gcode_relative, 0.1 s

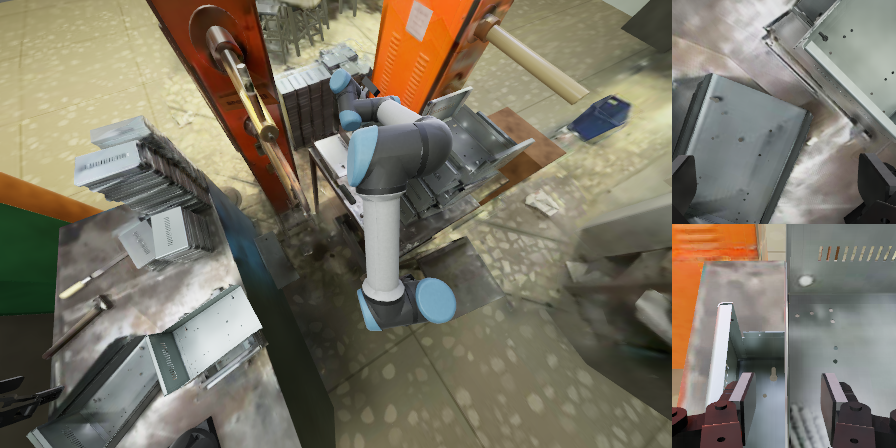R 738 -770 144, -6 -67 -74, -100 7 1, 36. L 328 410 326, 0 -2 -100, -66 -75 1, 85. Camera 151 -182 792, 31 -20 -93, -53 -85 0

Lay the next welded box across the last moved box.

T1 G91 G1 X0.0 Y0.0 Z0.0 A0.0 B0.0 C0.0 S36.4
T2 G91 G1 X0.0 Y0.0 Z0.0 A0.0 B0.0 C0.0 S85.0
